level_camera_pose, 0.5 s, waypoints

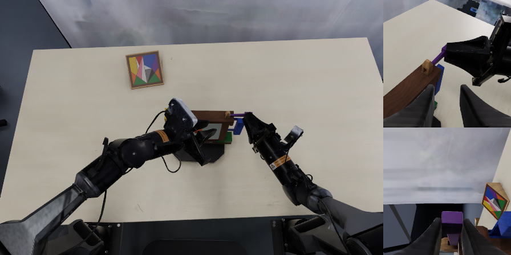R 153 682 298, -49 2 87, -1 100 -2, 18. L 34 616 245, 76 47 44, 55 -13 -82, 22. Camera 907, -1 93 37, 100 1 0
R538670324451502587499600498018 L509654311576547544555487418022

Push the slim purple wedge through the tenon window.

R534670324451501587499600498000
